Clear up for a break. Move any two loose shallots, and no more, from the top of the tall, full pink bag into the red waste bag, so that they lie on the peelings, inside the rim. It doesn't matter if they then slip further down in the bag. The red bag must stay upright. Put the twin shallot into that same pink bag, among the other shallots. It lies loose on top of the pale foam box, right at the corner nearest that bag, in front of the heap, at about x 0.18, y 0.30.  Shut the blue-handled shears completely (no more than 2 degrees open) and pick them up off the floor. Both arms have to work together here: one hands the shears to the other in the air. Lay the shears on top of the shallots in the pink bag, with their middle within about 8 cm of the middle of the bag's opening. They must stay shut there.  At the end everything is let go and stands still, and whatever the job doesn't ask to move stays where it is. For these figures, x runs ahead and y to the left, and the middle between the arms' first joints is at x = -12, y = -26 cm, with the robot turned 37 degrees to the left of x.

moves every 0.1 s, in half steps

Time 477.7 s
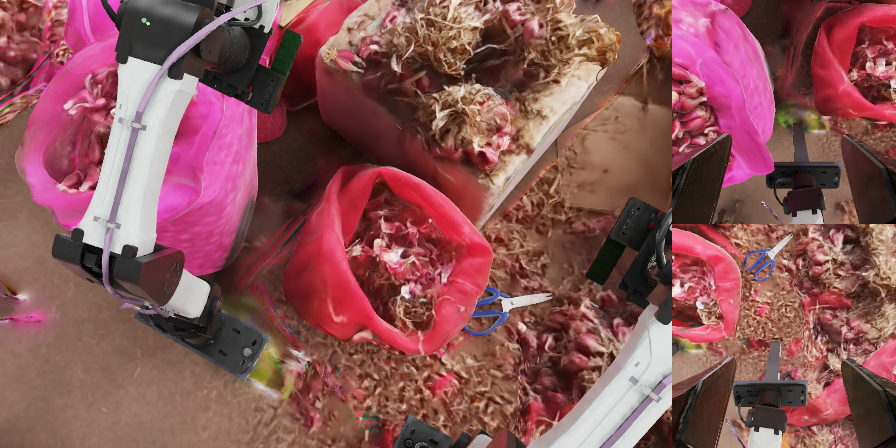C571 R590695298524588540587499450087 L470694365524587543587500451087

L472514503497492503493
L446526508494482506492
L422538512491476510495
L444522509496484508500
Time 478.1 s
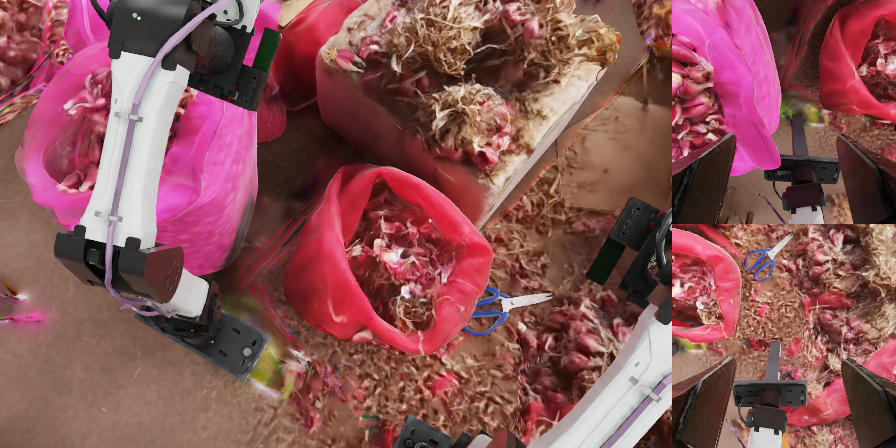C571 R590695298524588540587499450087 L462699366518590539592499460080

L444520509498486507493
L436522509497484510493
L419530511493478511495
L437520509497484510500
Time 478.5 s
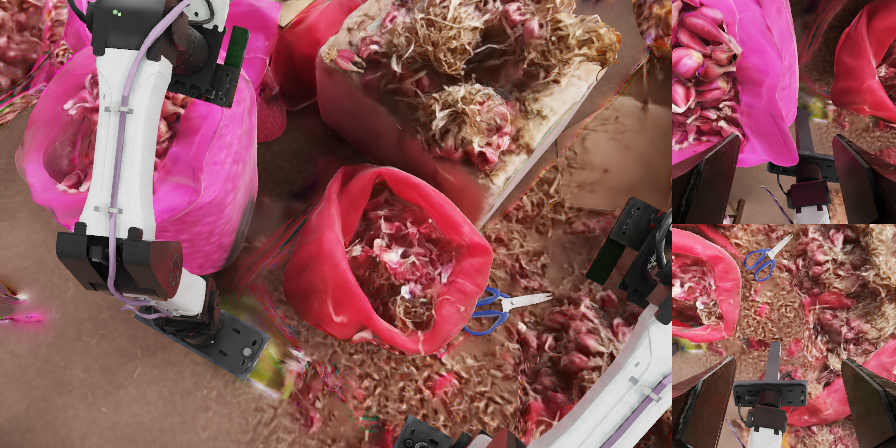C571 R590695298524588540587499450087 L452703367511592538596501471074

L440524510495486510492
L436530511492486509492
L420538512489480510495
L438532510491484510500
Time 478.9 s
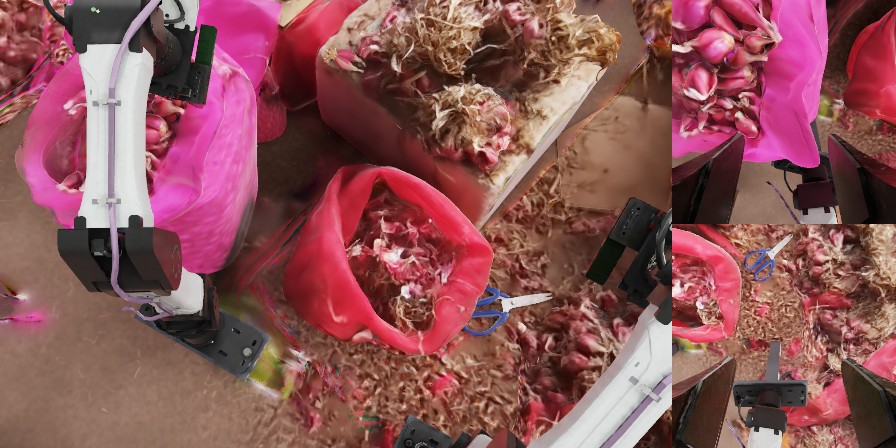C571 R590695298524588540587499450087 L442707369504594535598503481066

L441534512490486508492
L434534512488486508492
L424538513485484507495
L436534509487488506500
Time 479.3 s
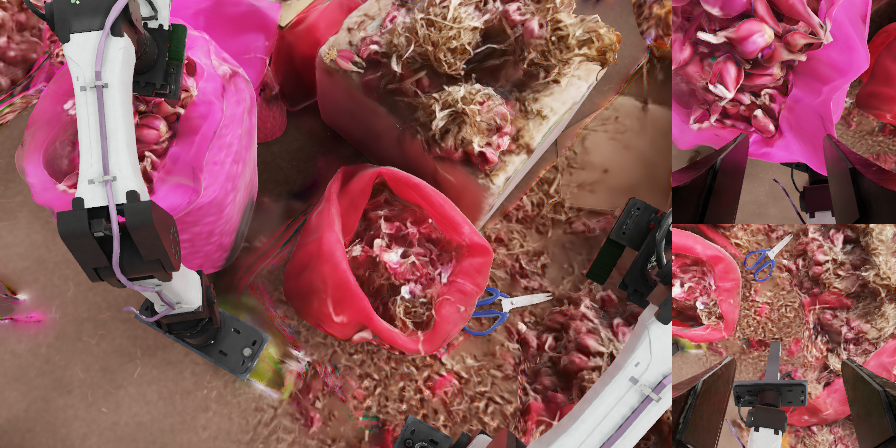C571 R590695298524588540587499450087 L432712370498596529599505490059

L448530507489492506493
L457522504491494505493
L456522502491494505495
L461522503491494505500
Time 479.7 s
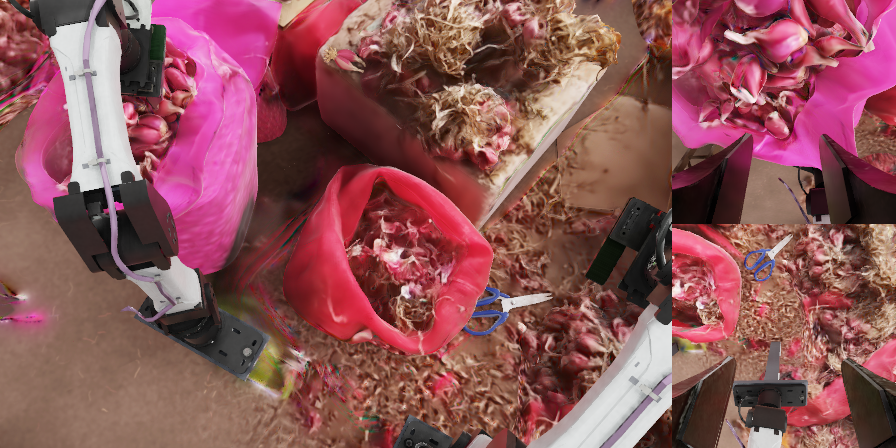C571 R590695298524588540587499450087 L426715371496596526600506495052

L467518503493496504500
L473516501493496504500
L475514500492498503500
L475514500492498503500
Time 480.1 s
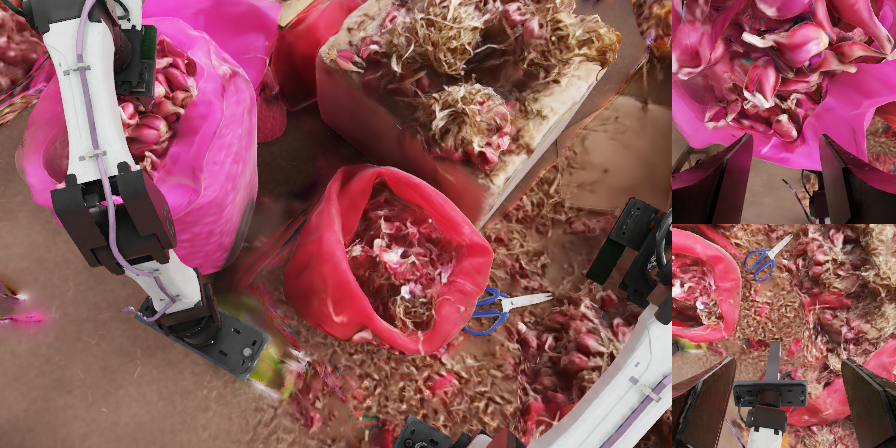C571 R590695298524588540587499450087 L423717372494597524600506498052

L475514500492498503500
L475510500494498502500
L481506500
L487504500
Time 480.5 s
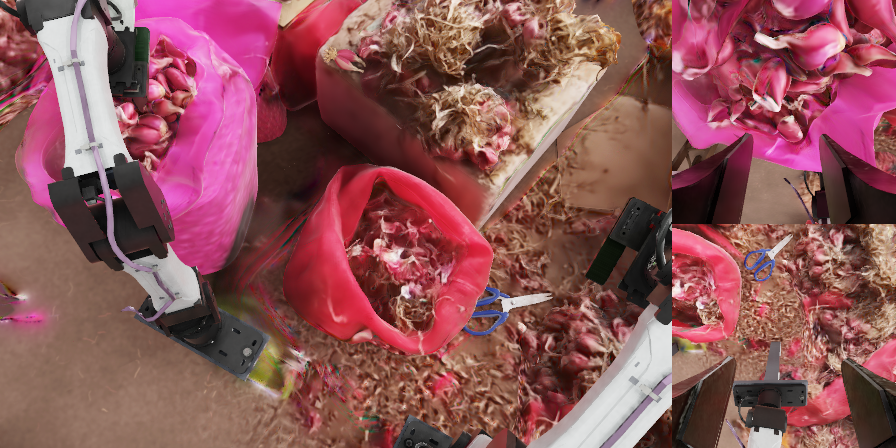C571 R590695298524588540587499450087 L420719372494597522600506499052

L492500501
L494500500
L494500500
L494500500
L494500500
L494498500
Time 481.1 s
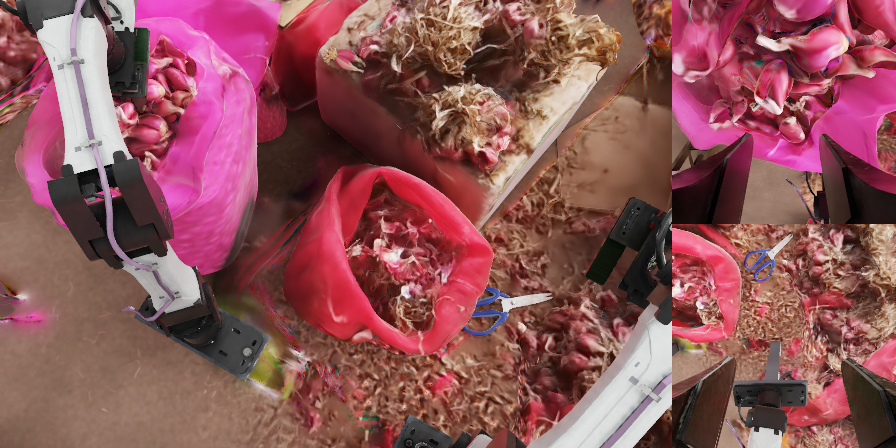C571 R590695298524588540587499450087 L420719372494598521600506499052

L496496499
L497496499
hold
L501500496
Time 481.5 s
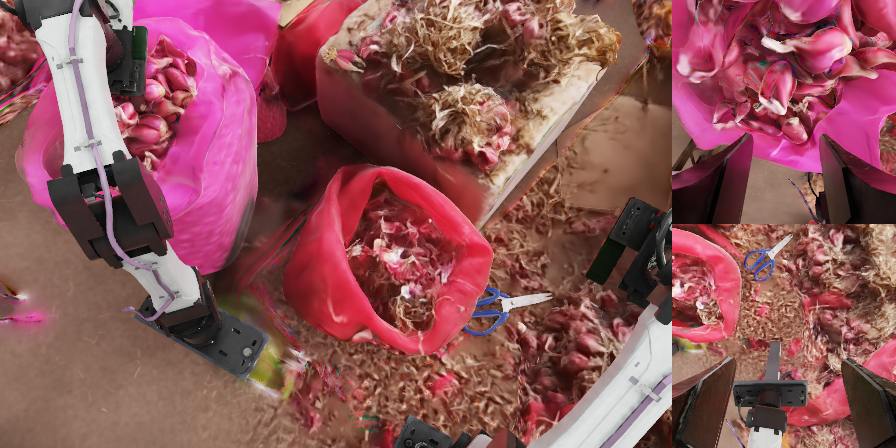C571 R590695298524588540587499450087 L419719373493597522600507499052

hold
L496524501496498501500
L491546505
L493546504496498499500
L492554507493498498500
L489550512
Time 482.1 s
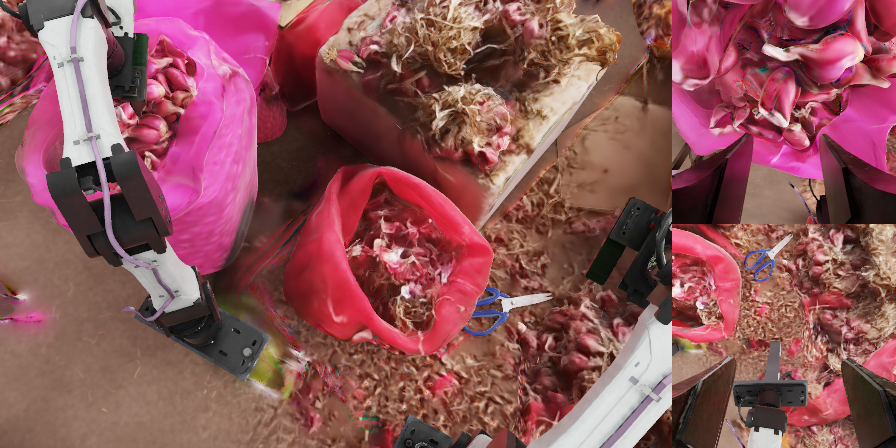C571 R590695298524588540587499450087 L418724373493598519600507499052

L491552510
L492546507
L494538508
L497534510
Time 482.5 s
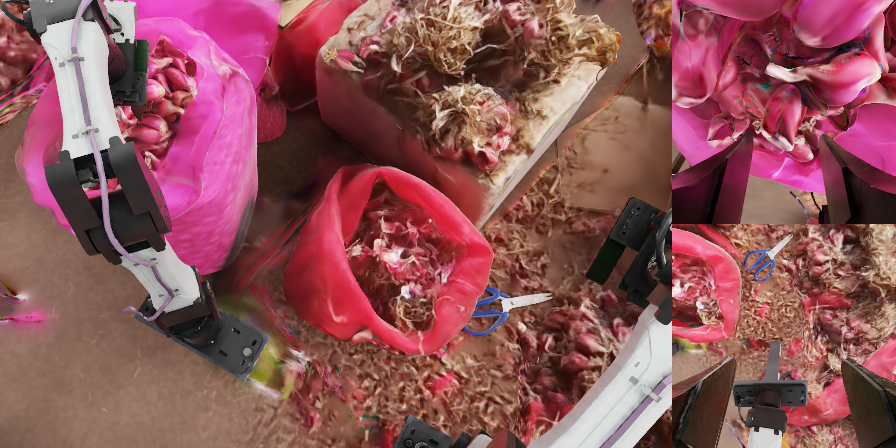C571 R590695298524588540587499450087 L417729374493598518600507500052

L498534507
L499530504
L499530504
L499530504
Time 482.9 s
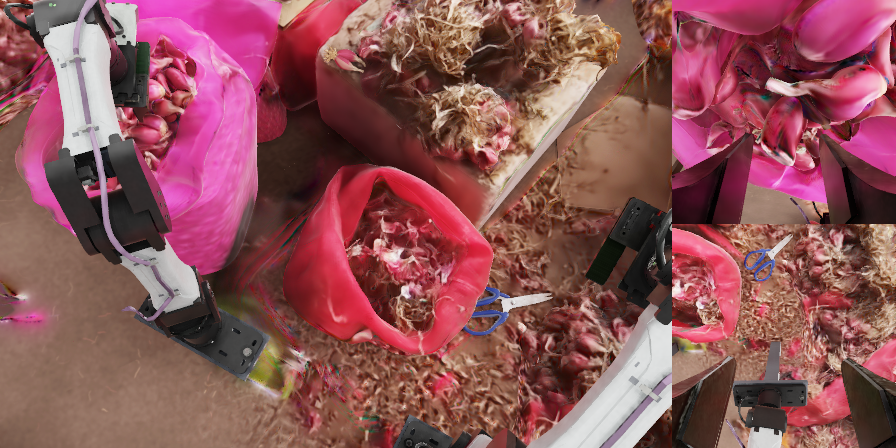C571 R590695298524588540587499450087 L416732374493598519600507500052

L501528502
L500526500
L502524499
L502522499
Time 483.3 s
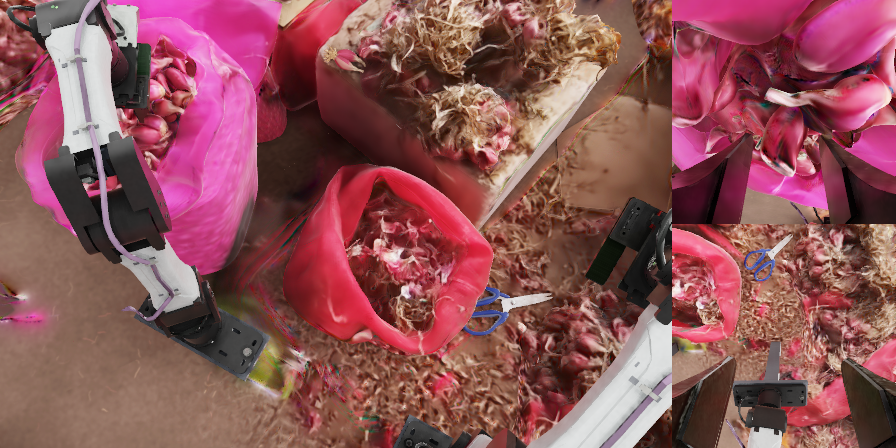C571 R590695298524588540587499450087 L416733375493598519600507500052

L501520497
L501518497
L503518497
L503518497
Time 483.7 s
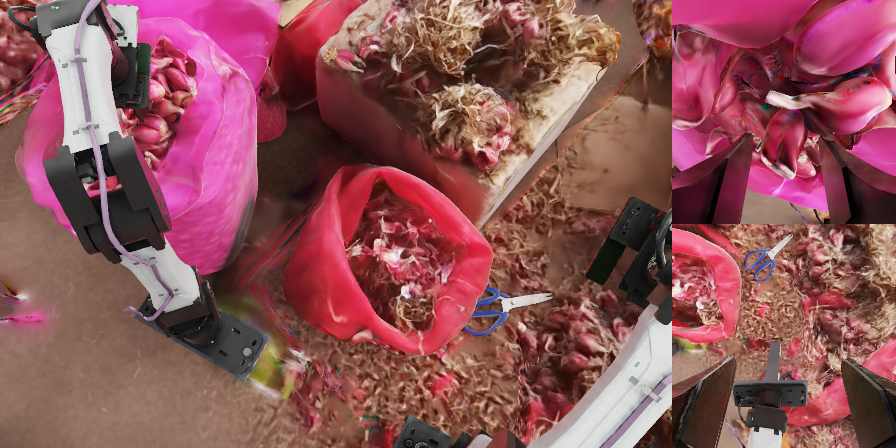C571 R590695298524588540587499450087 L416733375493598519600507500052

L503518495
L503514497
L502506499
hold
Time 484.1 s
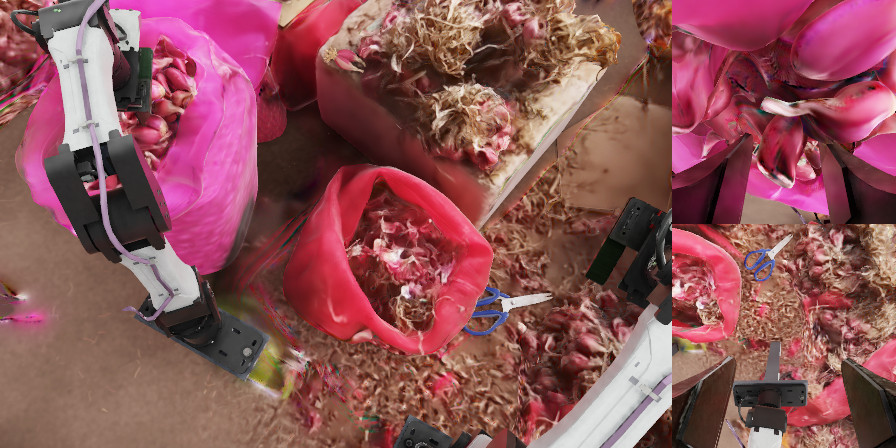C571 R590695298524588540587499450087 L416735375493598518600507499052

hold
hold
hold
L502500499497500499494
L502500499497500499494
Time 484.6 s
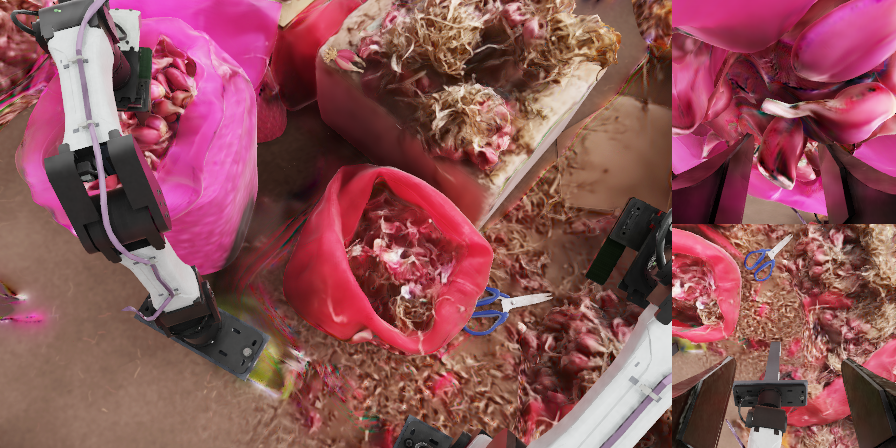C571 R590695298524588540587499450087 L416736375493598518600507499049

L502500499497500499488
L500498500500500500488
L500496500500500500488
L500496500500500500488
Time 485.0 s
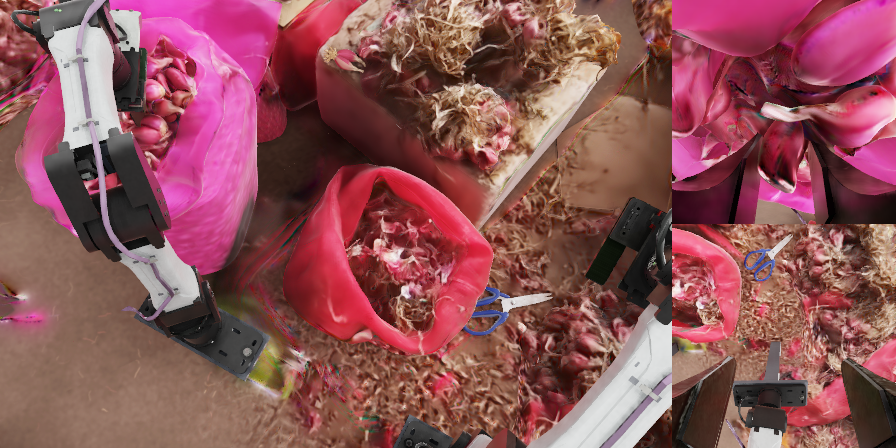C571 R590695298524588540587499450087 L416736375493598517600507499034

L501496502500500500488
L501496502502500499488
L501496502502500499494
L501496502500500500494
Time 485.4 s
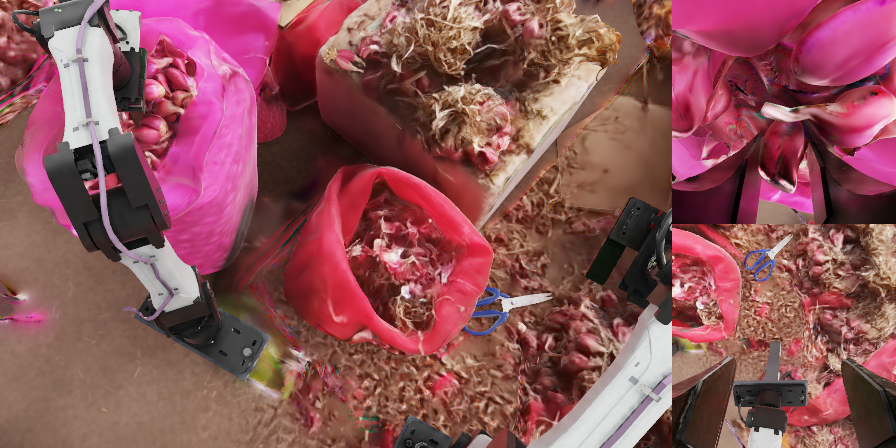C571 R590695298524588540587499450087 L416736375493598517600507499033

L501496502500500500494
L501496502500500500504
hold
hold
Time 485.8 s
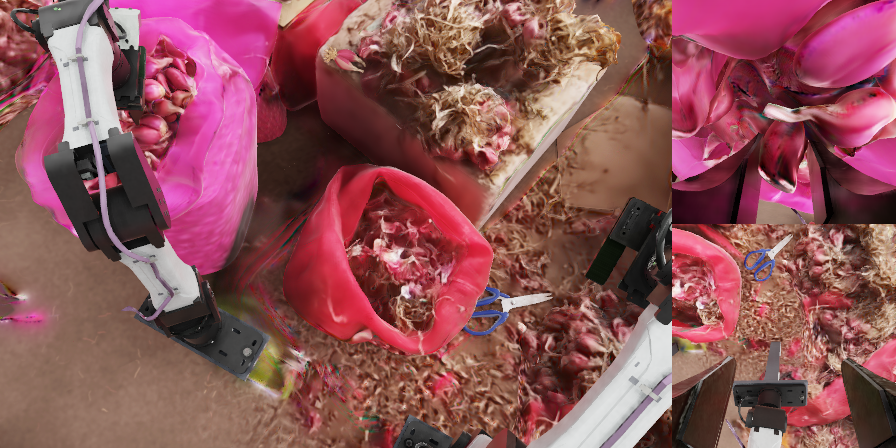C571 R590695298524588540587499450087 L416736375493598518600507499033

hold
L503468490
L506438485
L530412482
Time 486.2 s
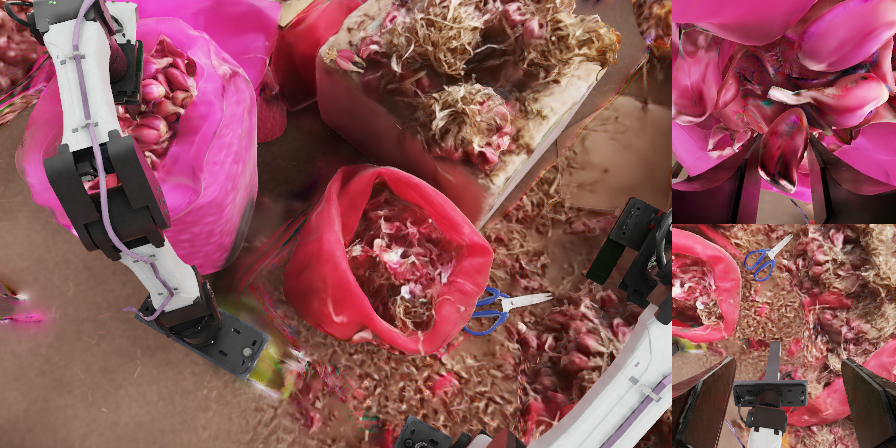C571 R590695298524588540587499450087 L416732375493598518600507499033

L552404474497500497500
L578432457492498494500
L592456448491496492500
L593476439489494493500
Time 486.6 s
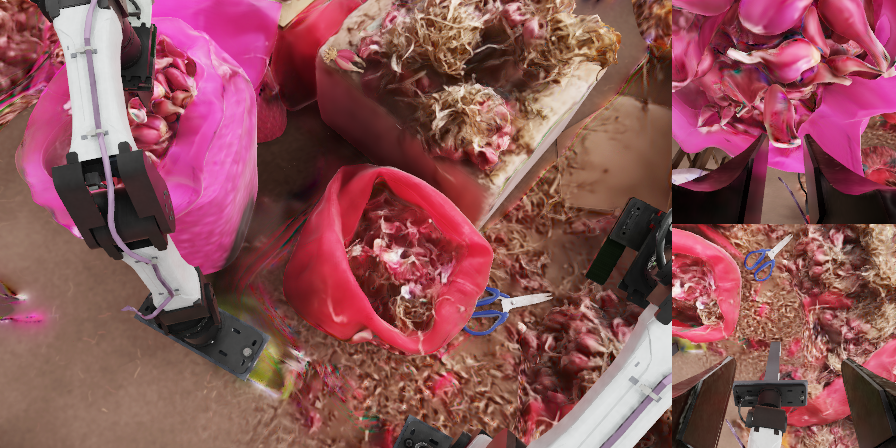C571 R590695298524588540587499450087 L425720374495598518600506497027

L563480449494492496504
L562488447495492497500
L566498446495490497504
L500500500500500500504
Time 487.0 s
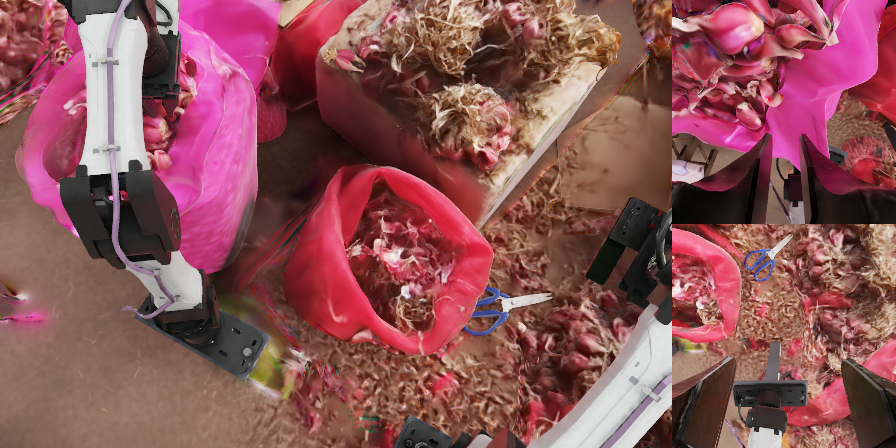C571 R590695298524588540587499450087 L437718369497599515600503497020

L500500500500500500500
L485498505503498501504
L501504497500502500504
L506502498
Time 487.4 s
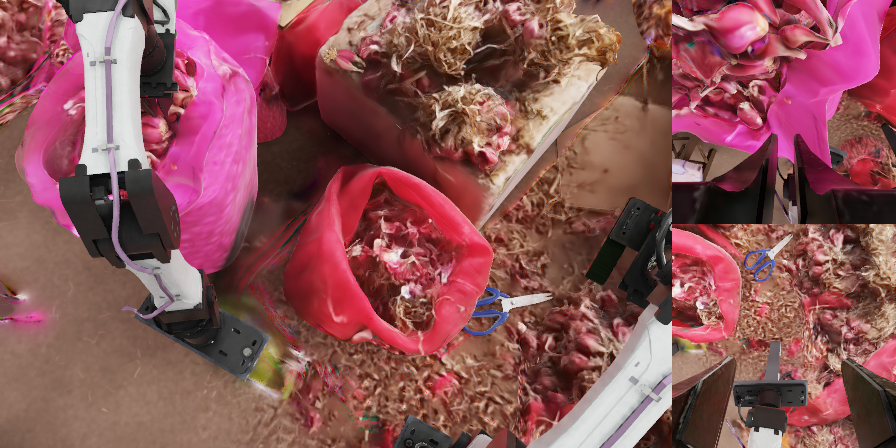C571 R590695298524588540587499450087 L435718369497599515600503500013

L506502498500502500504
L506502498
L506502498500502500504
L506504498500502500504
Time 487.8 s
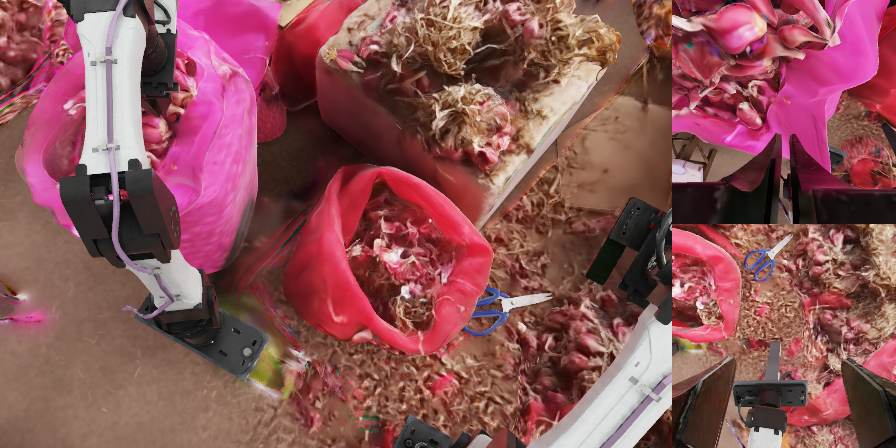C571 R590695298524588540587499450087 L435718369497599515600503499005

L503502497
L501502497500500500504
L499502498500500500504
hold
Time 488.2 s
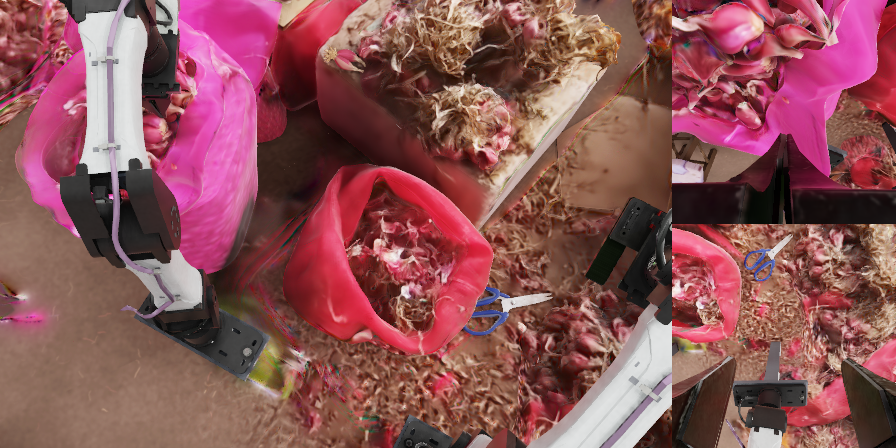C571 R590695298524588540587499450087 L435718369497599515600503499000

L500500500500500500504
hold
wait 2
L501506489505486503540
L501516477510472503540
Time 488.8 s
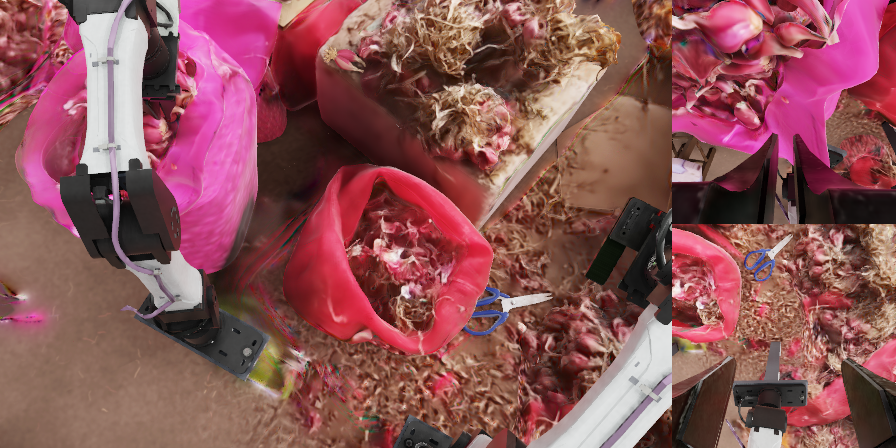C571 R590695298524588540587499450087 L436720368497599514600503500025

L502520468512460504538
L501512472518452504512
L499510479523448505507
L498514482523446505500
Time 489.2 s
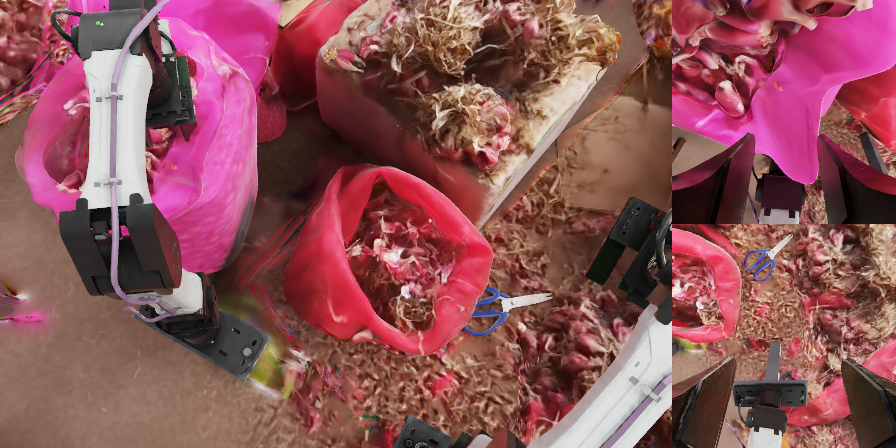C571 R590695298524588540587499450087 L437724360493598516598504520049

L498518482523446505500
L497518484523446505500
L496518487525446504500
L495516491524446502500
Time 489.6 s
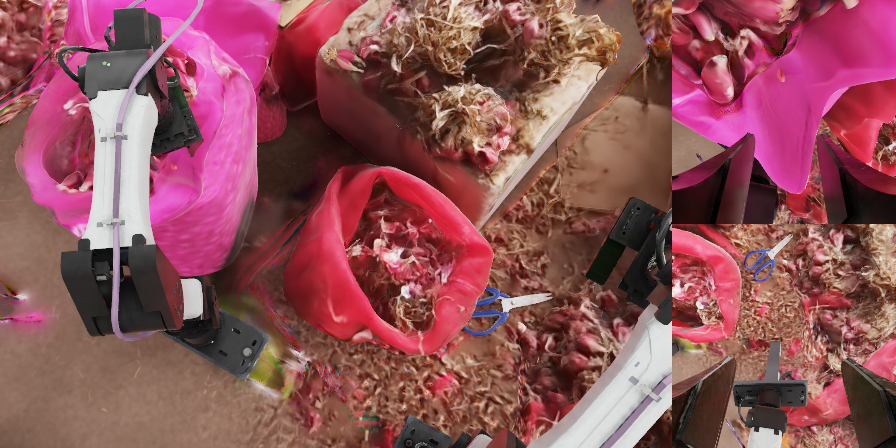C571 R590695298524588540587499450087 L437728354487597521590503543049

L494510502520458504500
L491510511516470503500
L491514516513480502500
L490516514510484503500
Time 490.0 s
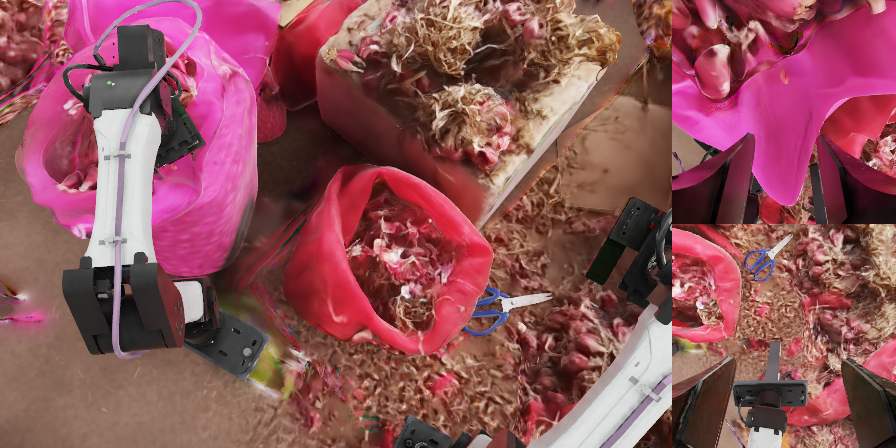C571 R590695298524588540587499450087 L438730353484596523584501554049

L489514512510488503500
L487514511508488504500
L485516507508488504500
L485518505506488504500
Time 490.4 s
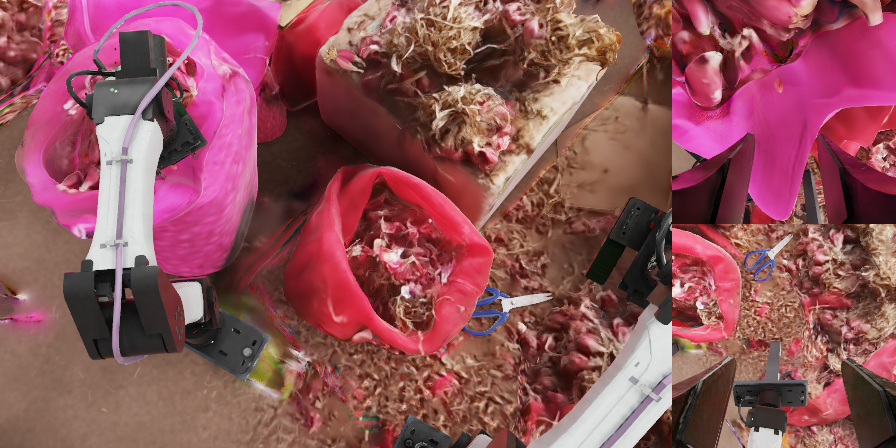C571 R590695298524588540587499450087 L438733354485595527583497556050

L485514501502490506500
L485510499500492506500
L484506497498494507500
L484506497498494507500
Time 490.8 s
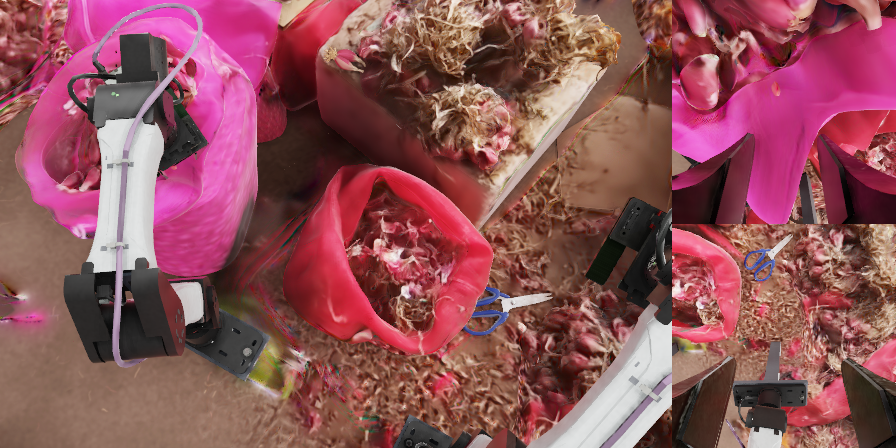C571 R590695298524588540587499450087 L438733355485595528582496557050

L484506497498494507500
L484506497498494507500
L484506497498494507500
L486506496498496507500
L486504496497496505500
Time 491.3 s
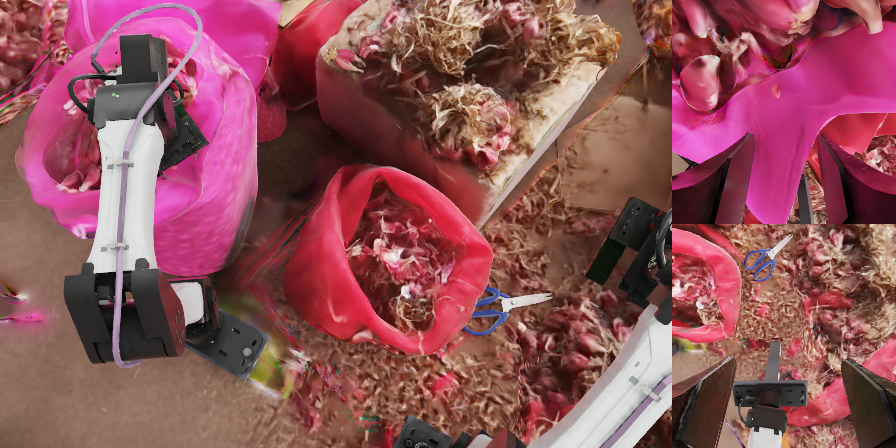C571 R590695298524588540587499450087 L438734355484594529581496558050

L486504496497498505500
L488504496496498506500
L488504496496498506500
L488504496496498506500
L488504496496498506500
L488504496496498506500
L488504496497498505500
L488504496497498505500
L488504496497498505500
L488504496496498506500
L488504496497498505500
L484518501493490504500
L479532507491484505500
L479532507491484505500
L477538506489482506505
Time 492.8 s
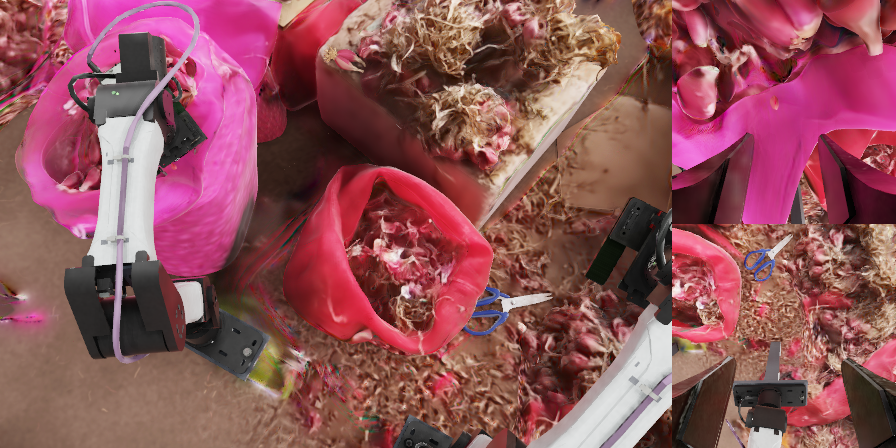C571 R590695298524588540587499450087 L437735358483594529578495563052

L477540501487484506505
L480542496485484505500
L482540491483486506500
L480542492485488505500
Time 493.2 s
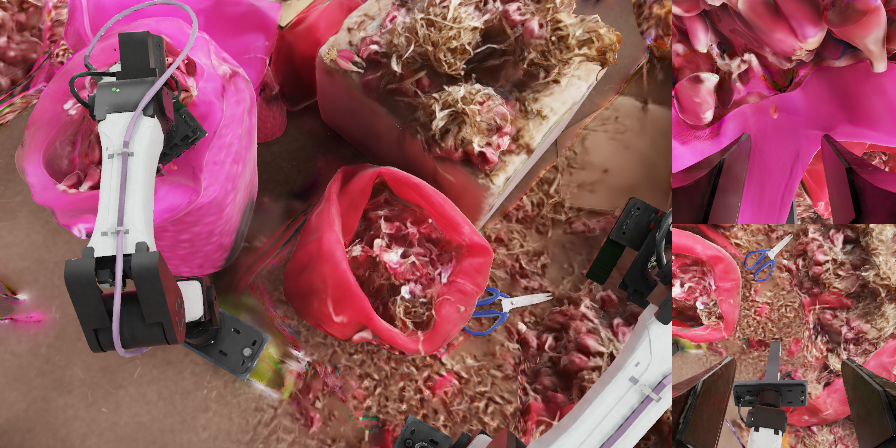C571 R590695298524588540587499450087 L436736359482594528576495565056

L480548492485490505500
L479552494485490505500
L478552497485490507500
L478554499485492507500
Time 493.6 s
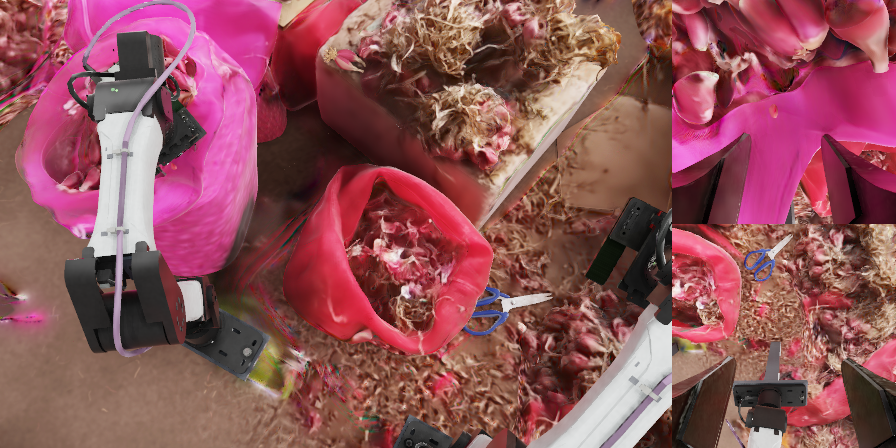C571 R590695298524588540587499450087 L436736358483594528575494566056

L477556499486492509500
L477558499486492509500
L477558499486492509500
L477558499486492509500
L477558499486492509500
L477558499486492509500
L477558499486492509500
L477558499486492509500
L477558499486492509500
L477558499486492509500
L477558499486492509500
L477558499486492509500
L477558499486492509500
L477558499486492509500
L477558499486492509500
L500500500500500500500
hold
L499494498
L501500496
L501500496
L494490502497494497500
L487480504497490497500
L487480504495476491500
L485480505496464489500
L481482506498456488500
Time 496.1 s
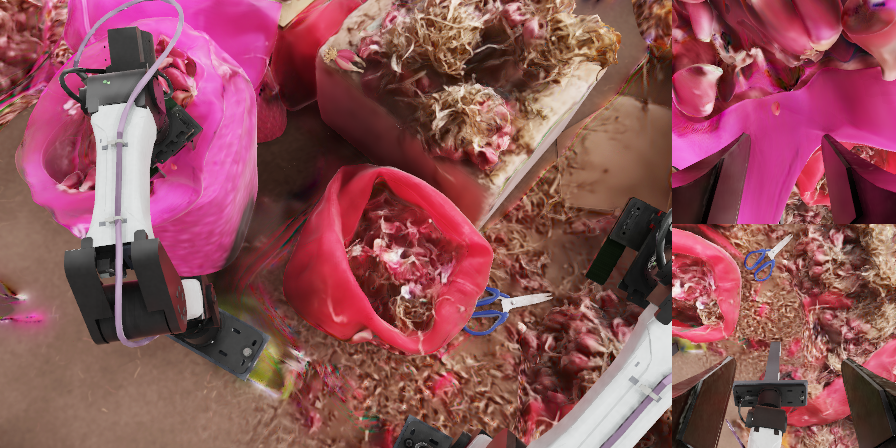C571 R590695298524588540587499450087 L436736358486596523568492573056

L480484509498450488500
L479484511498448488500
L477486512499446490500
L479488511499446490500
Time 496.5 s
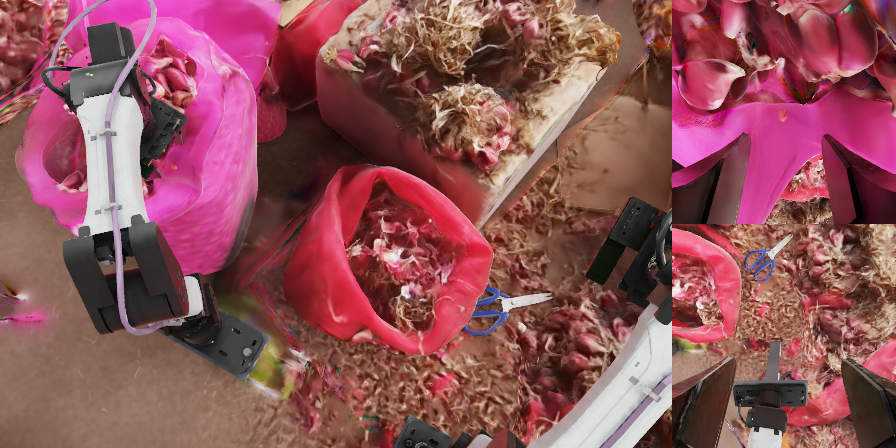C571 R590695298524588540587499450087 L432736358486597517548491588056

L492488509497448484500
L506488506499464484500
L515486506499478485500
L519486506502490489500
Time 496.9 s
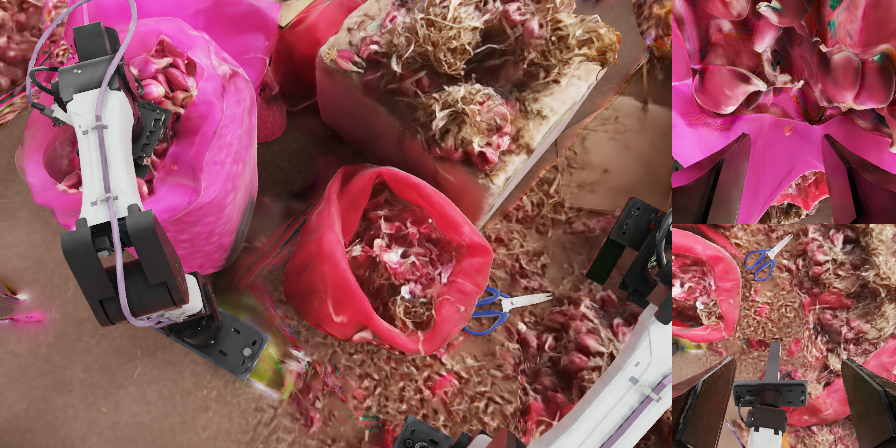C571 R590695298524588540587499450087 L428737358483598513531493595056

L526484508504496486500
L530482513508500485500
L532482514507500483500
L530482515508502485500
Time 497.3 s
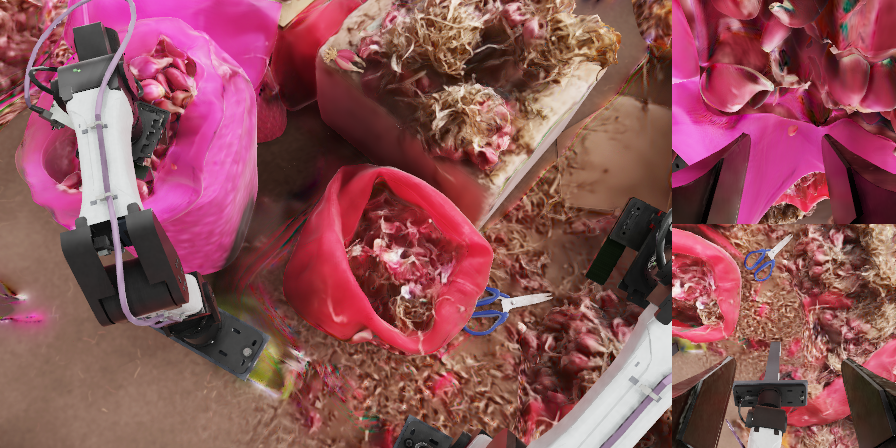C571 R590695298524588540587499450087 L428736358483598511529495596056

L529484516508502485500
L525490513506502487500
L520496508503504490500
L515498506502504493500
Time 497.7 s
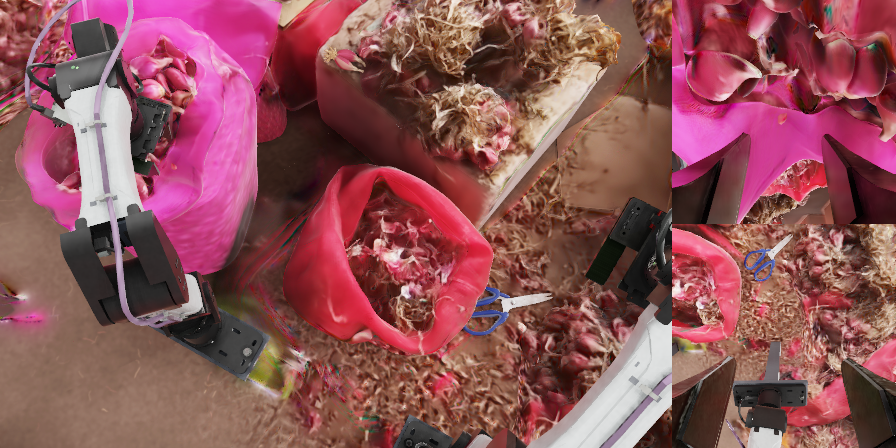C571 R590695298524588540587499450087 L430735359488598513528491596056

L508498504
L503500503
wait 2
L498508501
L496512501
L498518501
L496522501
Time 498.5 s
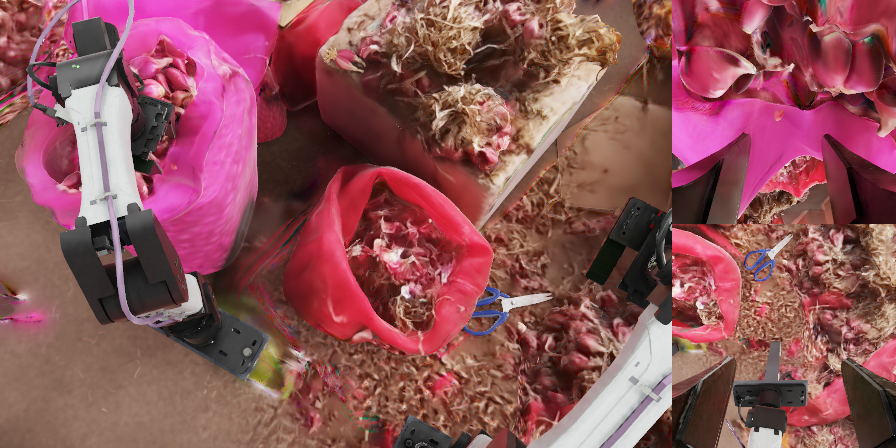C571 R590695298524588540587499450087 L431735359489599513528490595056

L498528501
L498528501
L496526501
L497522503
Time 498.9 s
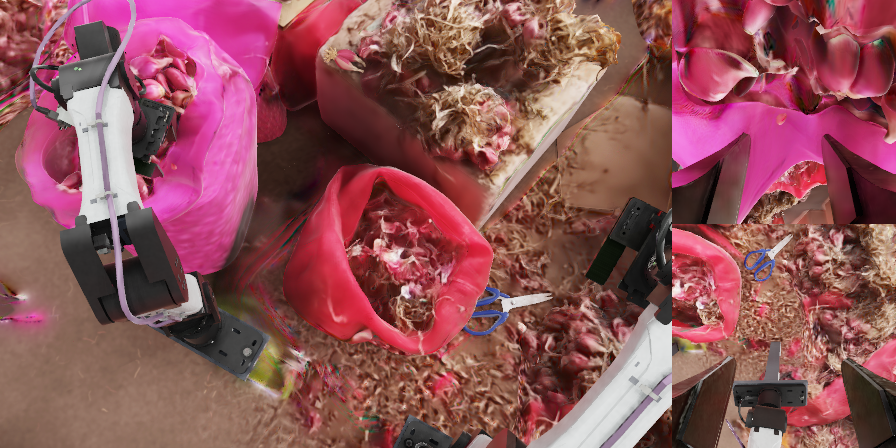C571 R590695298524588540587499450087 L431736359489599512528491595056

L497520503
L497520503
L497520503
L497520503
L497520503
L497520503
L497520503
L496520501
L497520503
L497520503
L497520503
L497520503
L496520501
L495504504501502502500
L493490504499506503500
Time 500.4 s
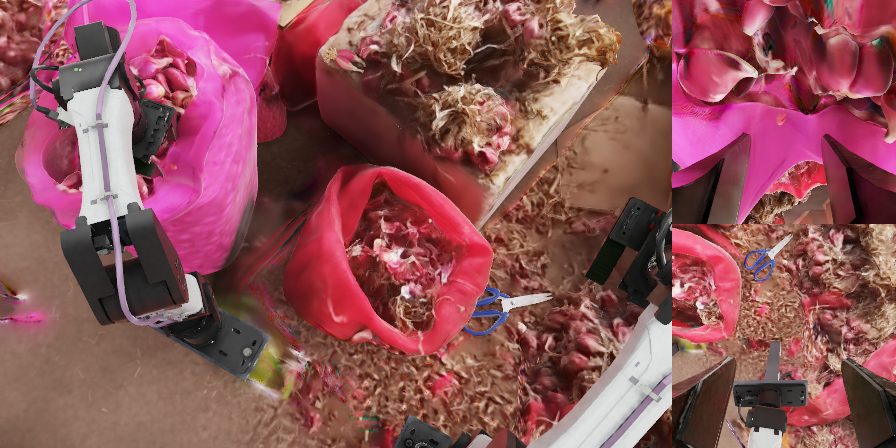C571 R590695298524588540587499450087 L431736359489599513529491595056

L490490508495520504495
L487488511493534504495
L486492509491546505495
L487492504489550504500
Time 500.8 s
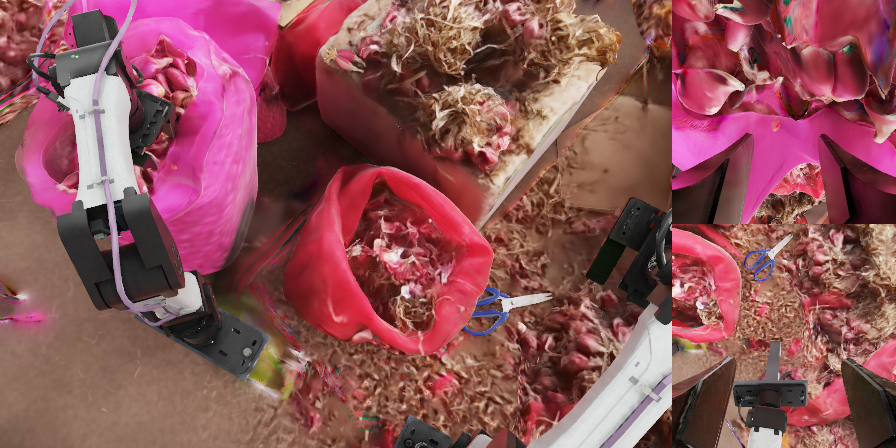C571 R590695298524588540587499450087 L430736362489599512543493590051

L491496499491538503500
L494496494494524502500
L497502491496514501500
L497508491498508501500
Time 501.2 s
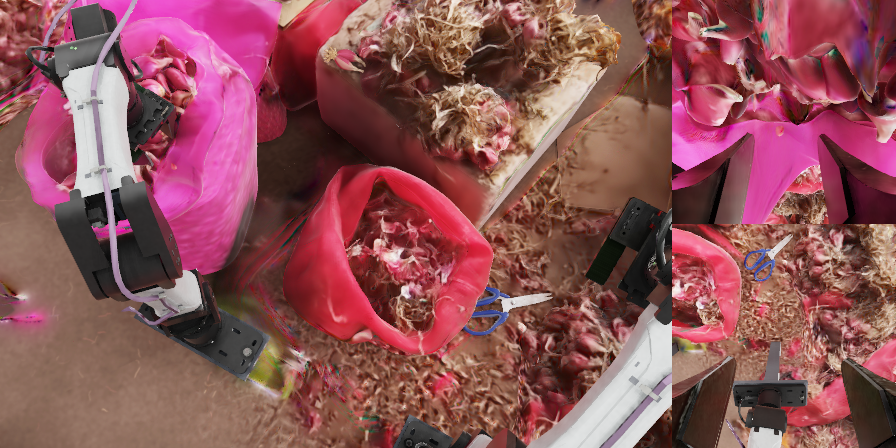C571 R590695298524588540587499450087 L429736362490599511553496585050

L499510490
L499516490
L499520490
L500518487
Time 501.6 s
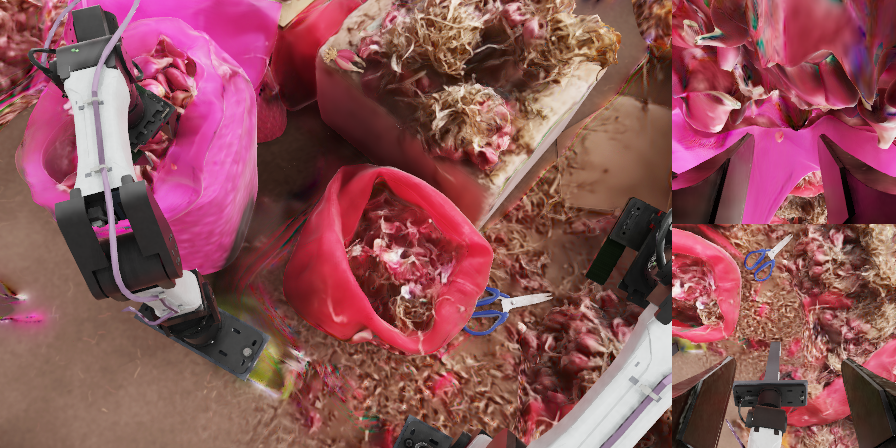C571 R590695298524588540587499450087 L428738363489599512554495584050

L500514487
L500514487
L501510485
L501510485
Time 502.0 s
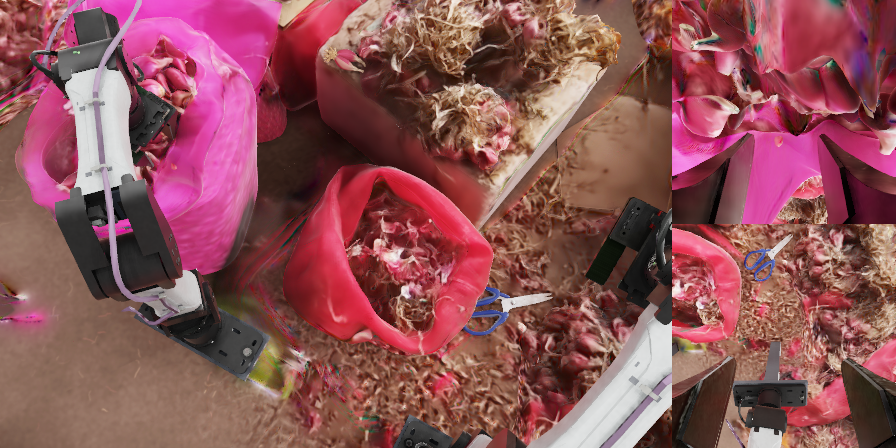C571 R590695298524588540587499450087 L428739363489599513554495584050

L501508485
L501506485
L501506485
L501506485
L501504485
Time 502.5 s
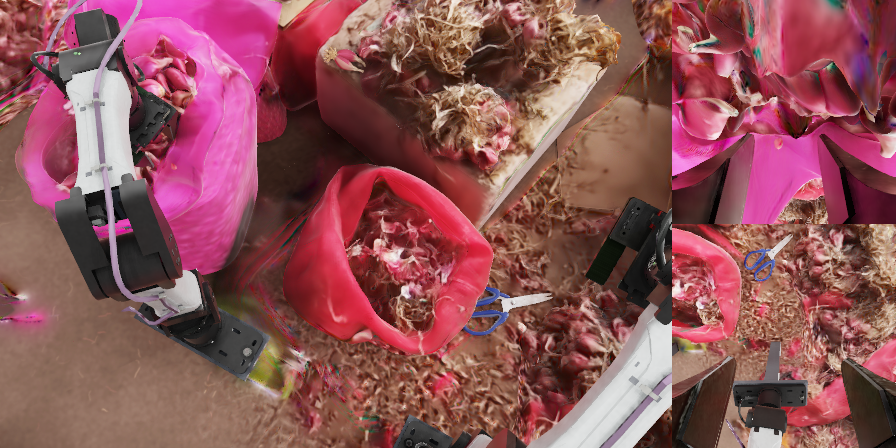C571 R590695298524588540587499450087 L428739363489599513555495584050

L501502485
L501500485
L503500484
L503500484
L504500486
